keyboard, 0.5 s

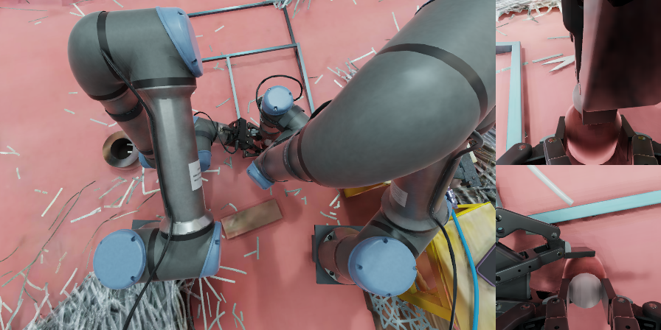R 70 874 300, -1 100 0, 100 1 1, 31. L 67 922 300, 88 46 -7, -8 0 -100, 47. Camera 945, 0 97 23, 100 0 0

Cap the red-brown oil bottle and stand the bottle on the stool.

R> f4 x31 L> x39
